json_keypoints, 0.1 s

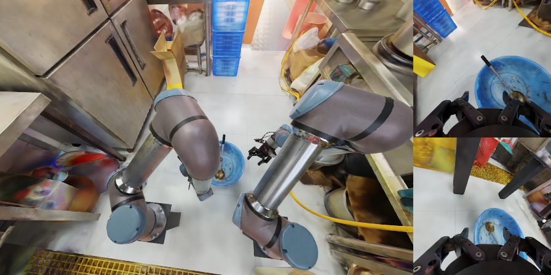R 401 -267 303, -42 49 -77, 22 87 43, 88. L 457 33 327, 51 -3 -86, -60 -73 -33, 87. Camera 57 -10 1208, 49 8 -87, 10 -99 -4
{"right": {"points": [451.4, -325.2, 394.7, 388.9, -313.9, 279.5, 413.0, -219.9, 326.0]}, "left": {"points": [396.3, 36.1, 430.9, 425.0, -6.4, 309.8, 489.0, 72.4, 344.9]}}

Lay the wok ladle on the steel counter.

{"right": {"points": [455.0, -323.7, 370.8, 388.4, -309.7, 258.3, 414.2, -216.8, 306.0]}, "left": {"points": [399.2, 24.9, 409.7, 430.6, -20.6, 290.4, 489.0, 64.0, 321.9]}}
